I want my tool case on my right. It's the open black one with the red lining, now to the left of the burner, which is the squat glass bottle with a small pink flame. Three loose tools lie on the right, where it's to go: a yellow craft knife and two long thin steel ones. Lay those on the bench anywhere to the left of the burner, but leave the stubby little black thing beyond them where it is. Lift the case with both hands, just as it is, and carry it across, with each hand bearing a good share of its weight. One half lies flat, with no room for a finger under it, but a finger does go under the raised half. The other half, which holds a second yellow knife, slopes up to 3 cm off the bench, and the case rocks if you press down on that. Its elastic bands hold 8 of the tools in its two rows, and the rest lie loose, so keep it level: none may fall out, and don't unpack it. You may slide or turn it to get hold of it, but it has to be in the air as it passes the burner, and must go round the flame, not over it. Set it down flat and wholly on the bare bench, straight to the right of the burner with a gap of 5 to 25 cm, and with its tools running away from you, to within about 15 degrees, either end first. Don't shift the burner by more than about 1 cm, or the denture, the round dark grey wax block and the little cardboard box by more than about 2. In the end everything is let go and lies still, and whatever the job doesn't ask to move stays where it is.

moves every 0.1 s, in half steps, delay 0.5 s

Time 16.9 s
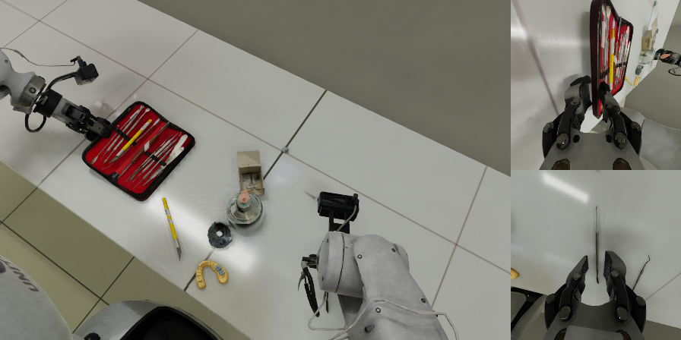C562 R536680292504597525599500485028e547598201 L415676364573567486559429461012e336617304

R502510499
R502510499
R501510497
R501508497
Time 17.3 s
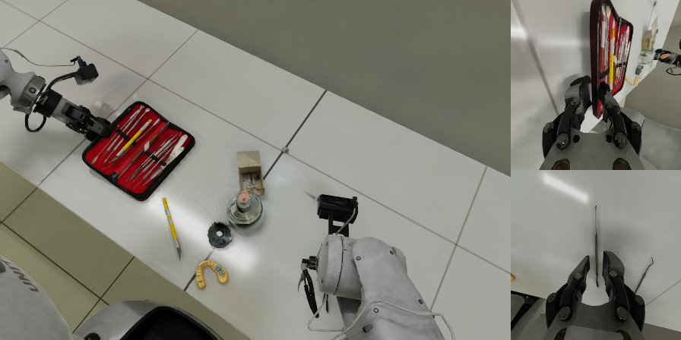C562 R536683292503597526599500485023e546599201 L415676364573567486559429461012e336617304

R500500500
hold
hold
hold
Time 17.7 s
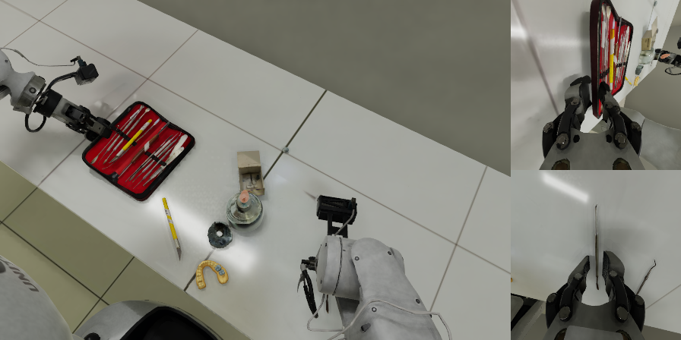C562 R537684292503597526599500485023e546600202 L415676364573567486559429461012e336617304

R502502499500500500478
R502502499500500500478
R502502499500500500489
hold
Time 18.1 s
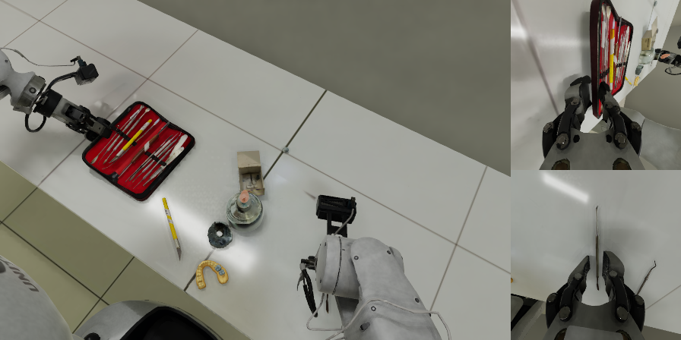C562 R536684292503597526599500485022e546600202 L415676364573567486559429461012e336617304

hold
hold
R497484502
R493468504
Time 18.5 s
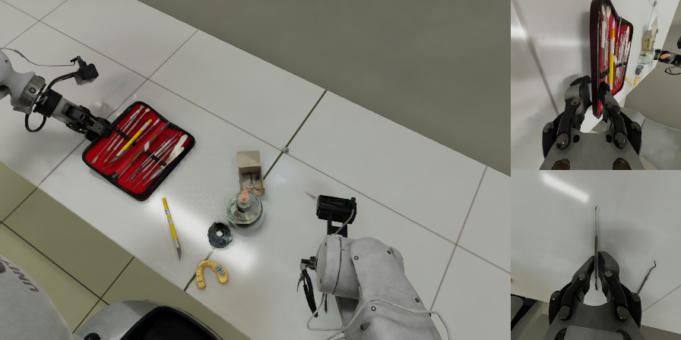C562 R536684292504597526599500485005e546600202 L415676364573567486559429461012e336617304

R486428512
R482398517
R476374525504496499496
R470368527504496499496
R449380543504496499496
R426396556504494499496
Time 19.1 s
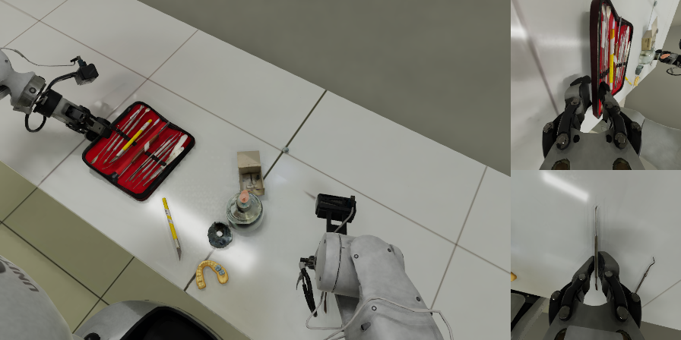C562 R535680292503597524599500485005e547599202 L415676364573567486559429461012e336617304

R404424565504492499496
R397446572503492498496
R388472574502492499496
R388486574502492499496e468478615
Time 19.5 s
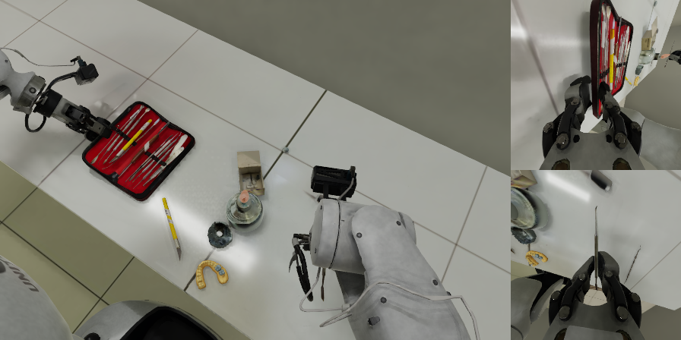C562 R530658295503597524599501486005e548593206 L415676364573567486559429461012e336617304

R390504570500492500496e459478608
R397512570501494497496
R402534562500494500496
R409548558
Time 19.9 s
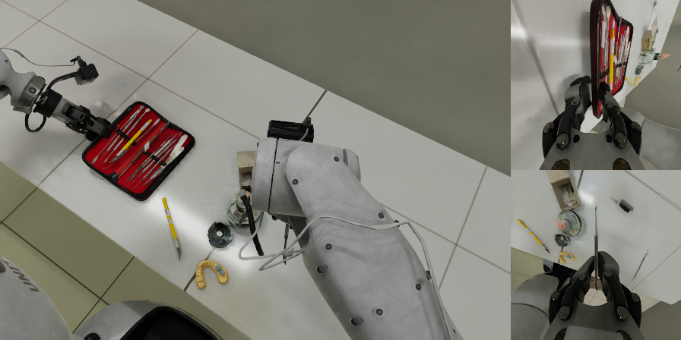C562 R514645306502597525599501489005e547592221 L415676364573567486559429461012e336617304

R429574542498496501496e445522555
R442590531e451528539
R464604519
R470608513
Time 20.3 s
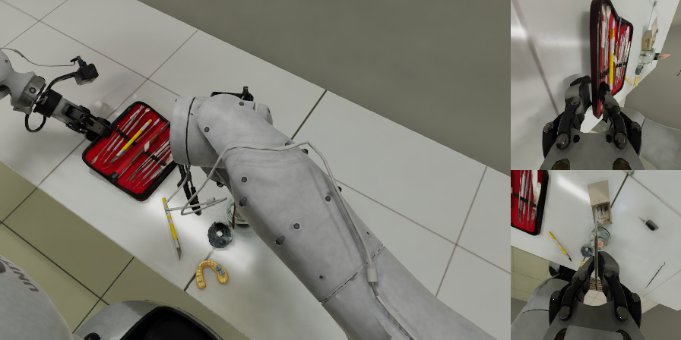C562 R490646322501597526600500494005e537591244 L415676364573567486559429461012e336617304

R477602508497498499496
R478590507
R485562503
R493538497
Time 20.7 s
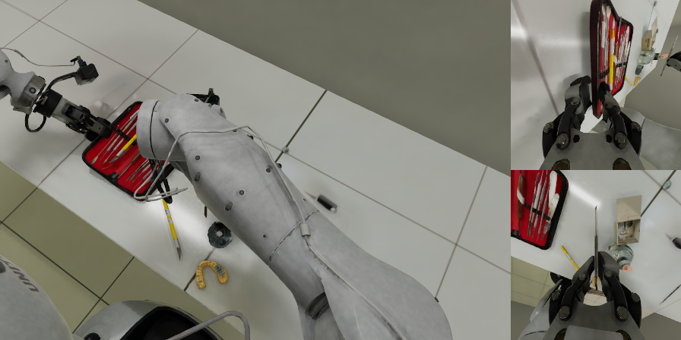C562 R477661331501596527600501496005e527596254 L415676364573567486559429461012e336617304

R497516499500500500514
R498504501500500500514e496514493
R497498502501500502511e497512495
R496500501
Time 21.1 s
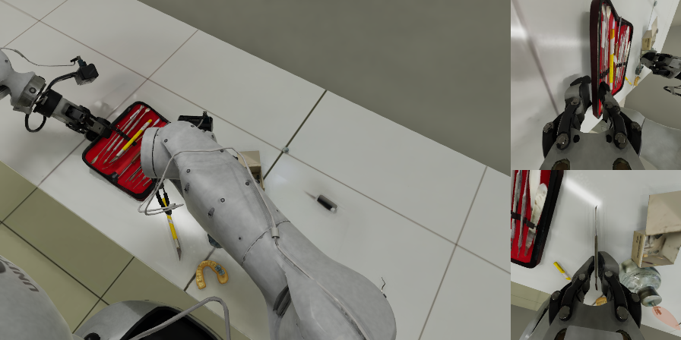C562 R472680333501597526600500497005e519605256 L415676364573567486559429461012e336617304

hold
hold
hold
hold
